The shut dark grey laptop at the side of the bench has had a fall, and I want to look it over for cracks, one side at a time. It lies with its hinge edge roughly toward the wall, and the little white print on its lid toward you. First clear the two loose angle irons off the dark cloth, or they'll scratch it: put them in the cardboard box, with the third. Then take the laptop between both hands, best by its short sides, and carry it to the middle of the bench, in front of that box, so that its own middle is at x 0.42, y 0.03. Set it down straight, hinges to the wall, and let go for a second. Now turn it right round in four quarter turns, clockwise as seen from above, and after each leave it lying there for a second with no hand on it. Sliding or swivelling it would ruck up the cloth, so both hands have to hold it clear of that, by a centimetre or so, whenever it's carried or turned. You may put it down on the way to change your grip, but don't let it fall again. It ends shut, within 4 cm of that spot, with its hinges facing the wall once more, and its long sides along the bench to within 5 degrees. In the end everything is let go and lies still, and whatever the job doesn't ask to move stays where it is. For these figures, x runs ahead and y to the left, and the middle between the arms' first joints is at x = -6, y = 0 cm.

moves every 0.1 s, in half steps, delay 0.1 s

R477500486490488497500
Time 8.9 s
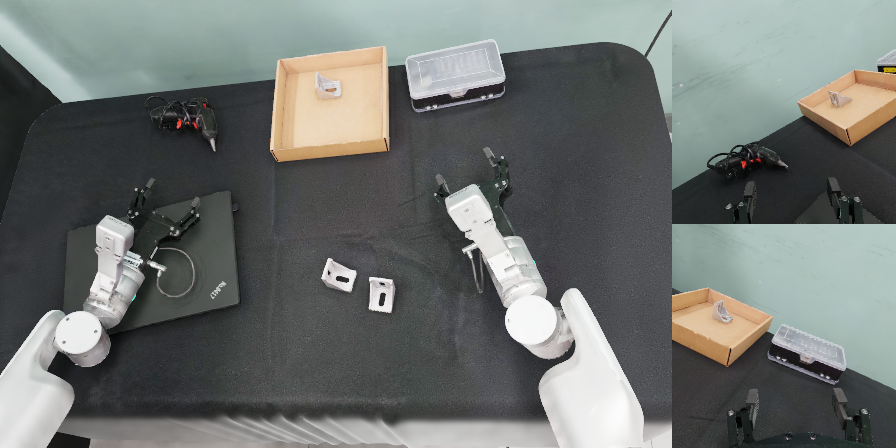C561 R504693365475510596591468527070e538664226 L392694369534513593587533463070e345662234

R454502469479476491500
R445498462477472490500
R445500460477470490500
R443496462477470492500
R447496464477472492500
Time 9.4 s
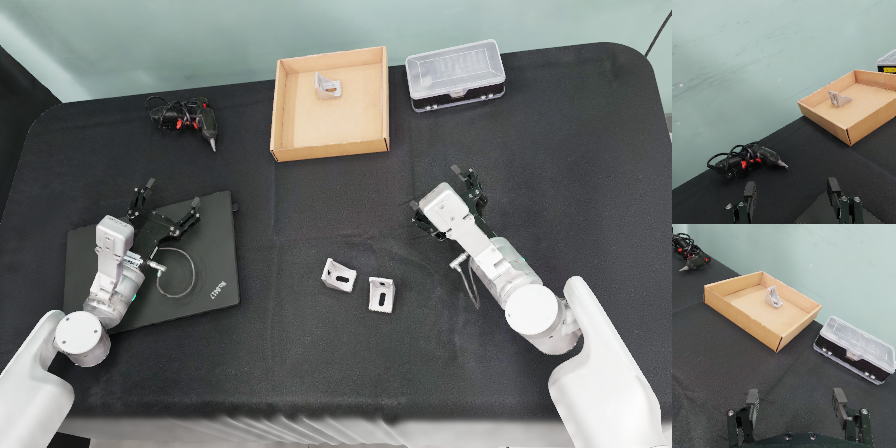C561 R492694357456530585580470552070e544660227 L392694369534513593587533463070e345662234

R445496464477472490500
R445496464477472490500
R443492466477470492500
R445494466477470492500
R448494468479472489500
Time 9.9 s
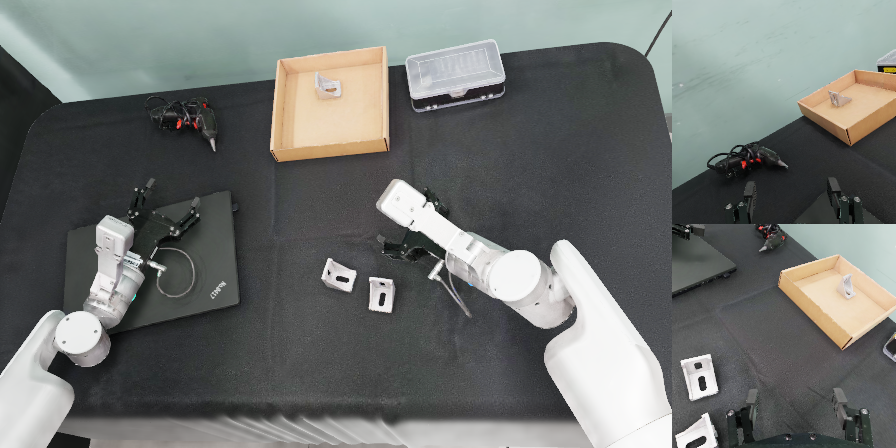C561 R477695346440551561561479577070e548654233 L392694369534513593587533463070e345662234

R445496466479472489500
R448498470479474491500
R456502475483478493500
R464504481488482495500
R479502491492490497500
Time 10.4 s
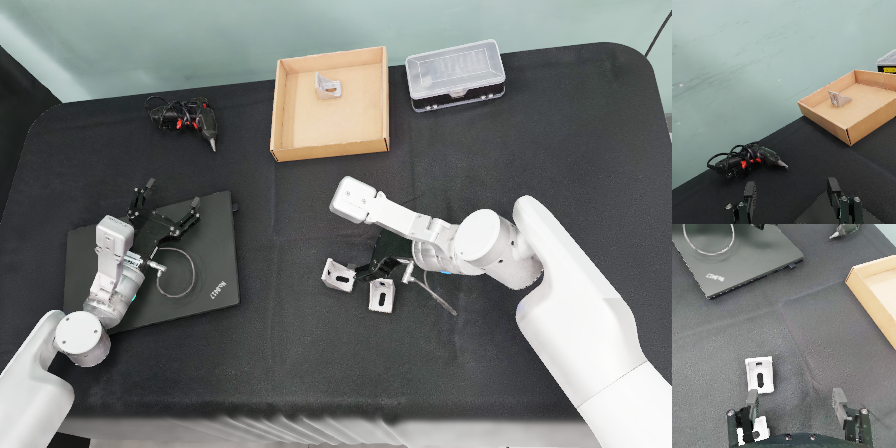C561 R465695338433565536540491591070e547651244 L392694369534513593587533463070e345662234

R483502493494492496500
R483506489494492496500
R483506489492492499500
R485504491494492498500
R487504493496494498500
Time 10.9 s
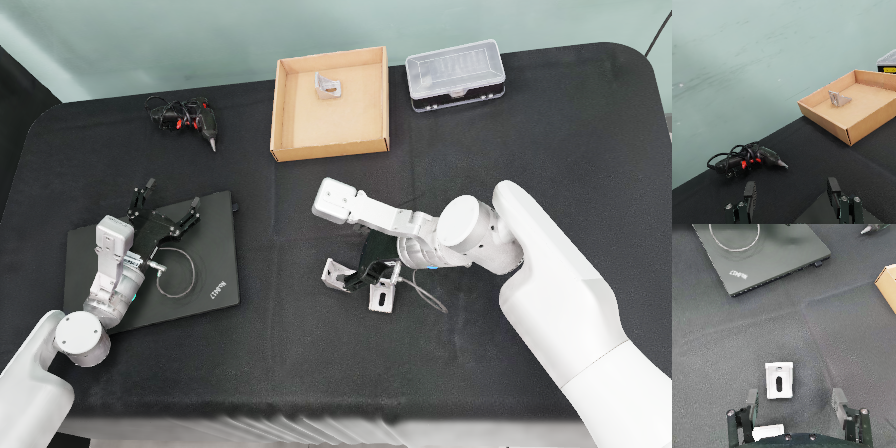C561 R461696335432568527533496594070e545650249 L392694369534513593587533463070e345662234

R487504493494494496500
R487506493494494496500
R488502495496494498500
R494504494
hold
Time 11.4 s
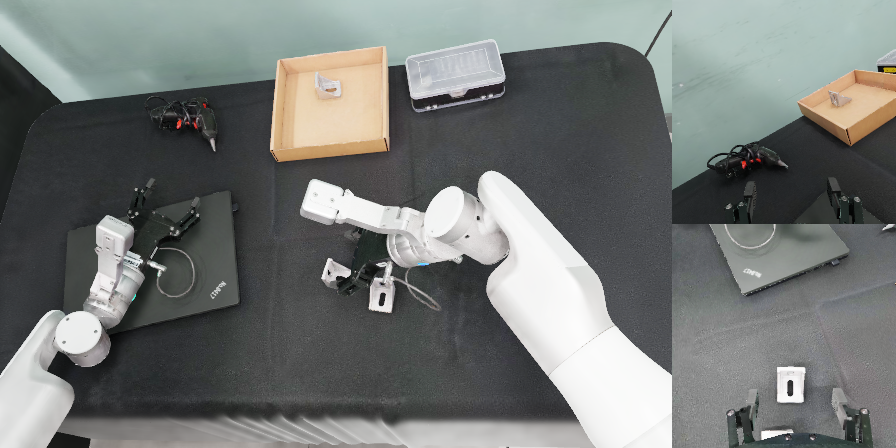C561 R458697333432570520528500596070e543649252 L392694369534513593587533463070e345662234

hold
hold
R488528503500502500488
R474554506500506500488
R476548498498504500491
R478542498
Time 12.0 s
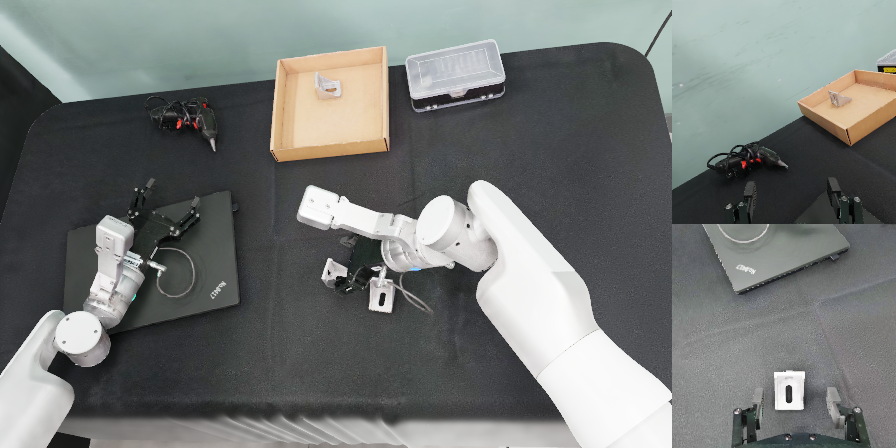C561 R455703334433571522530500595059e540652252 L392694369534513593587533463070e345662234

R478548508500502500500
R474550504
R476540502
R486520501500500500462
R494508500500500500462
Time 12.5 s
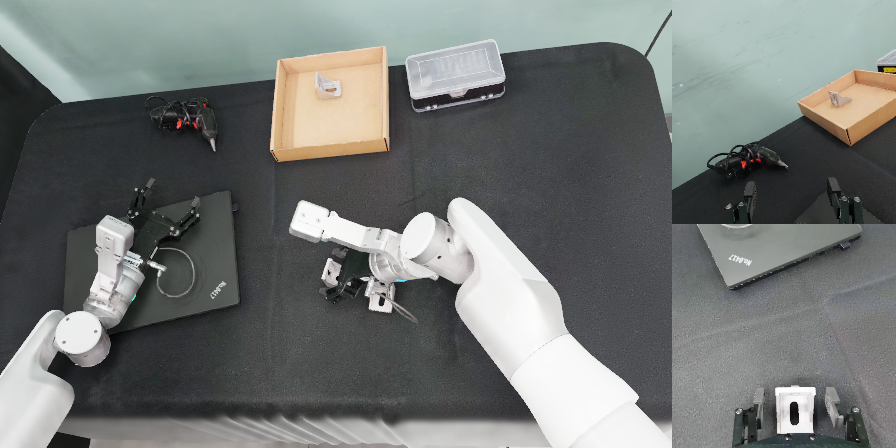C561 R450713335433571522531500595052e535655253 L392694369534513593587533463070e345662234

R500502500500500500474
R500502500500500500486
R502502500500502500486
R502502500500502500486
hold
